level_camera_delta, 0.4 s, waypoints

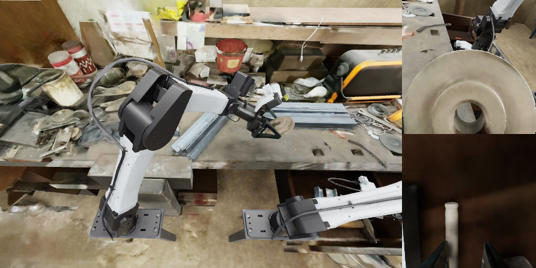R 620 722 153, 7 96 28, 96 1 -29, 29. L 251 427 336, 89 29 -36, -29 -26 -92, 93. Camera 561, 0 81 58, 100 0 0

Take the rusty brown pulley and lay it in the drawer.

R503488503500499499501 L499502500500499501475
